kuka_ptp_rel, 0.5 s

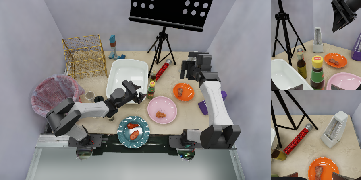R joints -1 73 71 -40 -1 0, 341 -308 230, 75 1 -67, 0 -100 -1, 74. L joints -52 87 35 46 1 0, 270 -43 156, 60 -79 -11, -79 -61 0, 62. Camera -169 -5 954, 49 1 -87, 1 -100 0

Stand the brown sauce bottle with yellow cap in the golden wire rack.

L: PTP_REL {A1 -0.38, A2 5.98, A3 8.77, A4 -2.74, A5 -0.39, A6 -0.04}
L: GRIP(61.6)
